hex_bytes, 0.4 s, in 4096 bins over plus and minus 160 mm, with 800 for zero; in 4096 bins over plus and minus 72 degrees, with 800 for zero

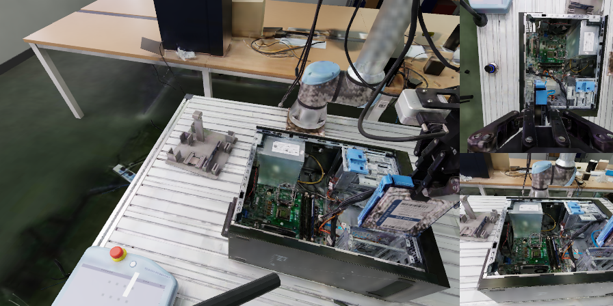R 305 320 211, 8 100 -1, 24 -1 97, 27. Camera 674, 0 75 66, 100 0 0

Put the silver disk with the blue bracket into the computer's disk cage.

81B815899800800800FE9
